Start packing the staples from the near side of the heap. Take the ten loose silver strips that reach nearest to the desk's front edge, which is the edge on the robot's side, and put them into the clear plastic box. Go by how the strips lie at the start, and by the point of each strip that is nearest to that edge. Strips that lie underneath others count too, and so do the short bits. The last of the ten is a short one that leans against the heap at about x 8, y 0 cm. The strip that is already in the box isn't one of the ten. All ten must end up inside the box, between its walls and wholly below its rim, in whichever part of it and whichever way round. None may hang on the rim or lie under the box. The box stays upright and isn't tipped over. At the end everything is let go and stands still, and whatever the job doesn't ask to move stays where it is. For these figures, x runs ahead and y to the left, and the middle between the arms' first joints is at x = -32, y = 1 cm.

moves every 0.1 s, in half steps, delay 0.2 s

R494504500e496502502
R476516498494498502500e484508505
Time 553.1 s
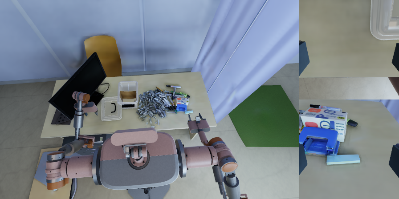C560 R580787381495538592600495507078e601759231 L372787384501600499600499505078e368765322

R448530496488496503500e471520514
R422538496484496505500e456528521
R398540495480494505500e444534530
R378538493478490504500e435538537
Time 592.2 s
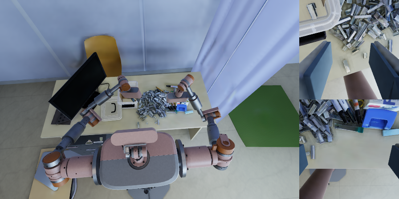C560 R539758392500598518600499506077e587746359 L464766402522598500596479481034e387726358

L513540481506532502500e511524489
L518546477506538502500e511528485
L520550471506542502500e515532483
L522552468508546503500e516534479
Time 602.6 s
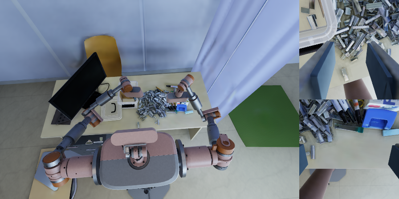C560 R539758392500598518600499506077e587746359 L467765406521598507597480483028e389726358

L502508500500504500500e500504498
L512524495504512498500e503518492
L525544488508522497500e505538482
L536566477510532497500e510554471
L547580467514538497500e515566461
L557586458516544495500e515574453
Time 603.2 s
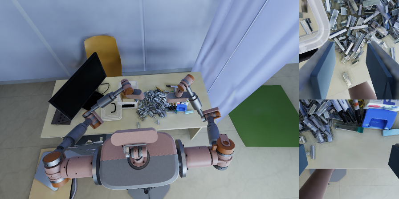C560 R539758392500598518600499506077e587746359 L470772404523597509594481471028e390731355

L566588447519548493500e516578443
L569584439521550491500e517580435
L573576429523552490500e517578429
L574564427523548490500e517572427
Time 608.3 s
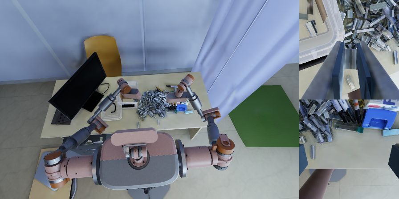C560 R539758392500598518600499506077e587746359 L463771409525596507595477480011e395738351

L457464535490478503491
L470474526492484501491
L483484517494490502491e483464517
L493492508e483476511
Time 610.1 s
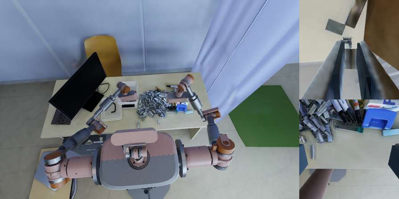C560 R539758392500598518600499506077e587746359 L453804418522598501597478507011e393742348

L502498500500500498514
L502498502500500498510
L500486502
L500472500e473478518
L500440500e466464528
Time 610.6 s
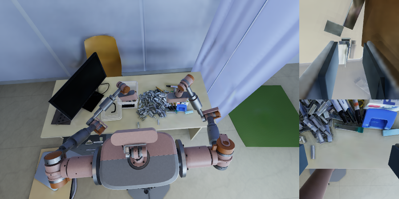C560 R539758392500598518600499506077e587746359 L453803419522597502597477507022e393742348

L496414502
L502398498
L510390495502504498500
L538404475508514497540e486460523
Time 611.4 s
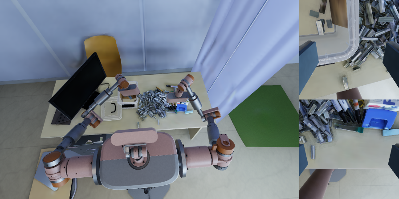C560 R539758392500598518600499506077e587746359 L460772413525597504597475497061e387729357

L570446447510526495500e515476511
L547462463508516497500e505474512
L530476478506510498500
L515488491502506498500
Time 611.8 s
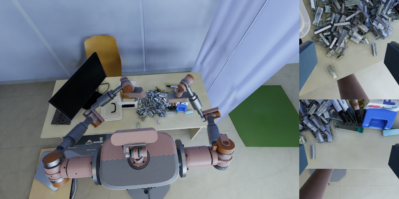C560 R539758392500598518600499506077e587746359 L476760401530595506593473475063e392726358

L504496498
hold
hold
hold
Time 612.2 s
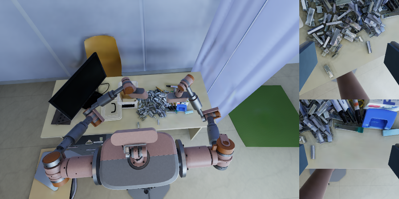C560 R539758392500598518600499506077e587746359 L479758399531595507592472472063e392725358

L502504498e500502500
L506512496502508498500e500508496
L512520495504516498500e500514494
L519532491504522496500e503520490
L527540488506528494500e503528486
L531550484509532493500e503534484
L535556483511536493500e503536480
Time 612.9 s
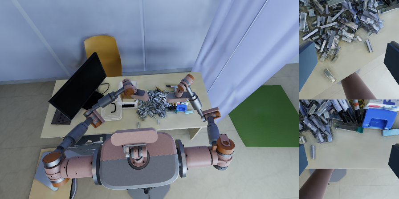C560 R539758392500598518600499506077e587746359 L482762398534594506586471458063e393728357

L538562477513540493500e504540478
L538564473515542491500e504542476
L542564471515544489500e504544472
L542566469517544489500e506542472
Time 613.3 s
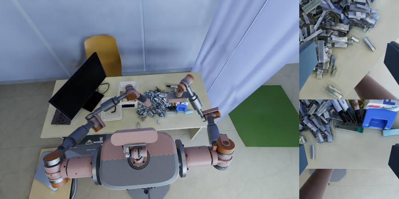C560 R539758392500598518600499506077e587746359 L490773394541591504568472432063e393735353

L541566465517542489500e504542470
L541562461519542489500e506542468
L539556463519540489500e506538468
L539554461519538489500e504536470
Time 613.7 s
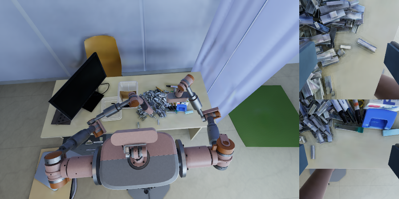C560 R539758392500598518600499506077e587746359 L499786388549587501539479410063e394744347

L535548462517534491500e504532472
L531542464517530491500e504528474
L526534468515526491500e502526476
L520528473511520493500e501520480
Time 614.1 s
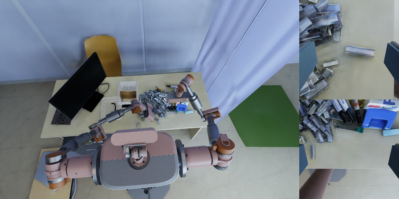C560 R539758392500598518600499506077e587746359 L506797380555584499511491401063e395751341

L515520481508514495500e501514486
L509510489506508498500e501508492
L502504496e500504496
hold
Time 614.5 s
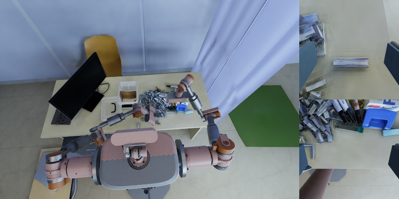C560 R539758392500598518600499506077e587746359 L511801375559581498497499400063e396755338

hold
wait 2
L500508500500498498500
L500518500
L500524498498496500500e516528467
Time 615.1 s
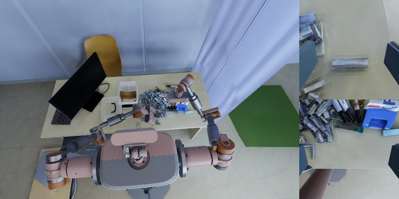C560 R539758392500598518600499506077e587746359 L511802375559581498496500400063e396755337

L498528500498494500500e519532459
L498524500498494498500
L500522498
L500522500
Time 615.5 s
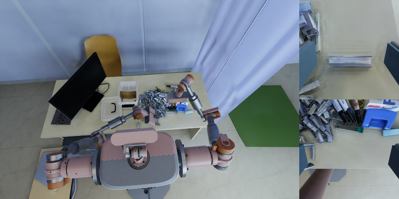C560 R539758392500598518600499506077e587746359 L510807375559581499499500400063e398760332

L500518500e513512481
L500512500e516512479
L500506500
hold
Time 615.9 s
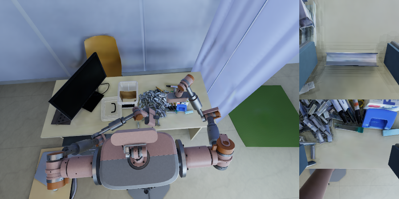C560 R539758392500598518600499506077e587746359 L510811376559580500500500400063e398762329

L500500500500500500460
L500500500500500500460
L500500500500500500460
L500500500500500502460
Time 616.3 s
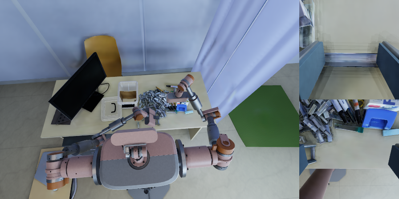C560 R539758392500598518600499506077e587746359 L510811375560580500500500400048e399762328

L500500500500500500460
L500490500
L500480500
L494456506498496502490
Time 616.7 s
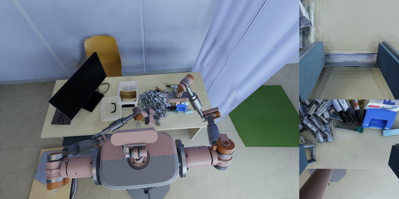C560 R539758392500598518600499506077e587746359 L510811375559580500500500400048e400762328

L487436509498492504490
L472436524494482506490
L455446535489470507490
L451456539489468507490
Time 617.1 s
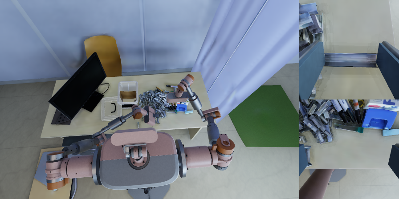C560 R539758392500598518600499506077e587746359 L508802376558581500505497400048e399761330

L451462535489468507490
L451464535487466509490
L453464535487468509490e482476531
L453464535489468507490e477472534
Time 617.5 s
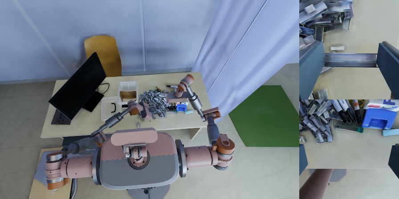C560 R539758392500598518600499506077e587746359 L499794382553585505526490404048e398759332

L451464537489468509490
L453466535487468509490
L455464535487468507490
L455466533487468507490e481462537
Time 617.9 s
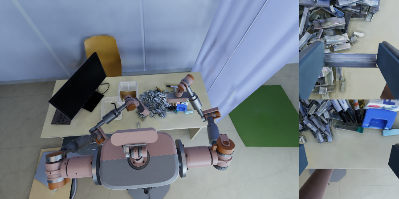C560 R539758392500598518600499506077e587746359 L488786390544589509553482417048e395754338

L455466533489466509490e475454544
L453466535489468511490
L453466533487468509490
L455466533487466509490
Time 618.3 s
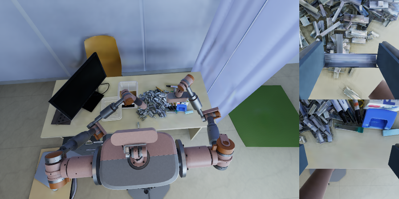C560 R539758392500598518600499506077e587746359 L478779397536593511573479435048e393747345

L455464535487468509490e479448539
L453464533487468507490e471440542
L449464534489468509490
L451464537489468509490
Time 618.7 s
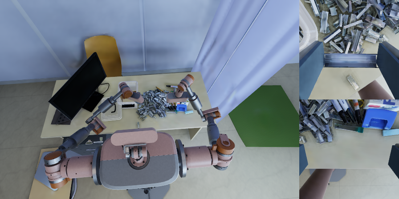C560 R539758392500598518600499506077e587746359 L471773402529595509586478455048e392740350

L453464535487466509490e488442531
L451464535487466509490e482434533
L447462536487468509490
L453466533489472507490
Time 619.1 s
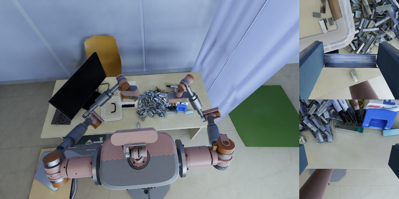C560 R539758392500598518600499506077e587746359 L459766410520598506597482483048e389728357

L462470527491476507490
L477480518494484504490e491460513
L485486511496490502490e487468511
L492492505
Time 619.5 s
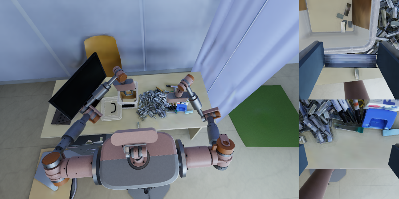C560 R539758392500598518600499506077e587746359 L450760416514599501599486503048e388719361

hold
hold
hold
L503554508e507528490
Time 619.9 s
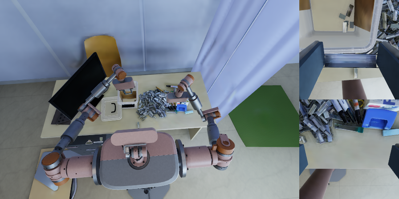C560 R539758392500598518600499506077e587746359 L449758417513599501599487507048e387718361

L507674519e519590465
L502764506500502500490e528632440
L495730484498502502490e522612441
L495612482e512552469
L500526494
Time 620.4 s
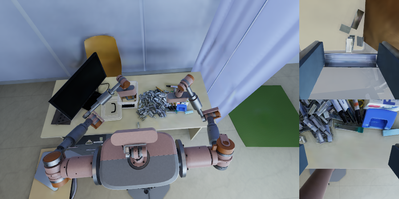C560 R539758392500598518600499506077e587746359 L448794420512599501599488506048e390731355

hold
hold
hold
L500500500500502500514
L500500500500502500510
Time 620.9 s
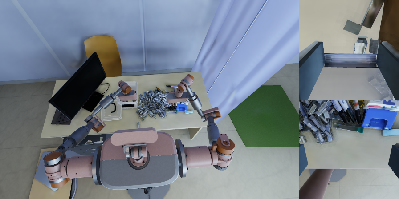C560 R539758392500598518600499506077e587746359 L448803418512599500599488506048e392737352

L500486500500500500505
L500474500e481478515
L500446500e474464522
L498422502
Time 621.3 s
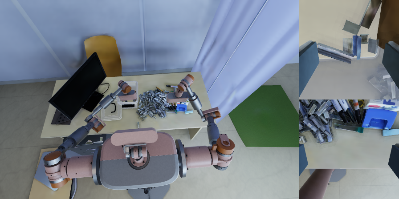C560 R539758392500598518600499506077e587746359 L449801418512599500599488505059e391736352

L500402498
L503396492
L513408465504500502500
L521426437508500505500e480494505
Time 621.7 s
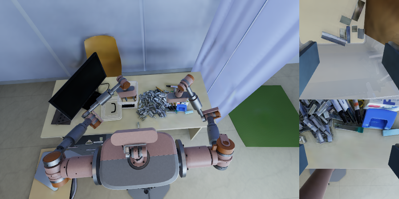C560 R539758392500598518600499506077e587746359 L449784417512599500599488505059e388730356

L523442426508502507472e484500501
L521452427508504507472
L518468449506502502490
L512480469
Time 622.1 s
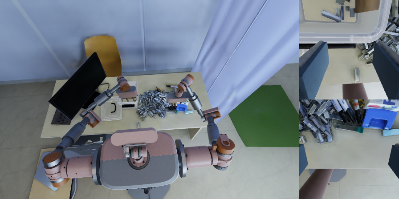C560 R539758392500598518600499506077e587746359 L453769405509599505599491506037e386728357

L503492486
L500498496
hold
hold
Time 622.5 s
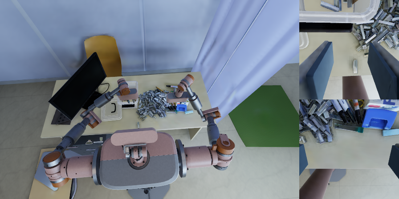C560 R539758392500598518600499506077e587746359 L455765400508599507599491506032e387729357

L500514494502502504500e504510494
L505548480504500506500e511538481
L511588461503500508500e519574457
L516614439505500510500e529600436
L526622420505500508500e534612414
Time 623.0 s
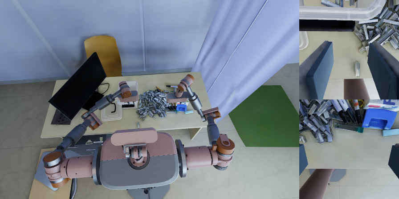C560 R539758392500598518600499506077e587746359 L455772398505599509600495506032e388734353

L531618404506500506500e536612398
L534602398506500502500e536602392
L533578404506500500500e532582398
L528556418504498500500e526560414
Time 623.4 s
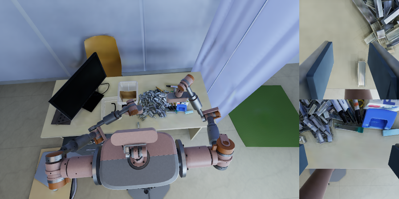C560 R539758392500598518600499506077e587746359 L460795382499599514600500506032e395755337

L518532447e518534445
L508512477e508514477
L502502494
hold
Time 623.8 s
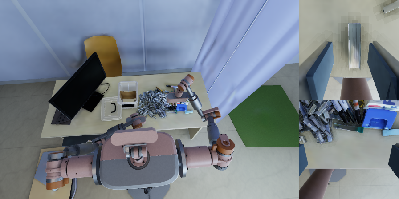C560 R539758392500598518600499506077e587746359 L465805368499599517600500507032e399766322

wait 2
L504506500
L506514500502498500500
L506520500
L504526498
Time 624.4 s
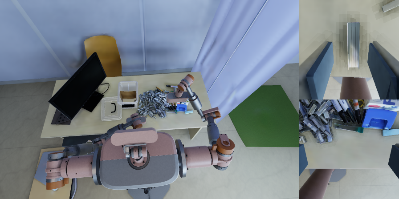C560 R539758392500598518600499506077e587746359 L465806368499599517600500508032e400767321

L502526498e508514475
L500524498e508514473
L500518498
L500512500
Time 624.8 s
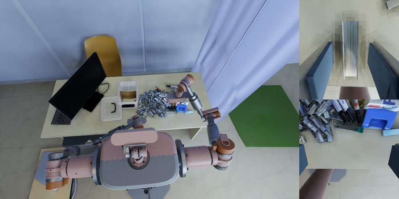C560 R539758392500598518600499506077e587746359 L466810368498598518600500508032e400768319

L500506500
hold
L500500500500500500469
L498500500500500500469
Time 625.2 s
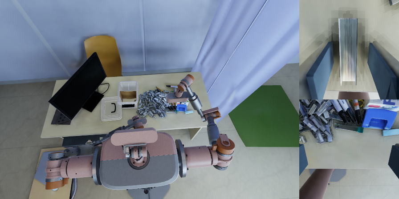C560 R539758392500598518600499506077e587746359 L466812368499598518600500509032e401769317

L500500500500500500489
L500500500500500500490
L500500500500500500490
L500500500500500500490
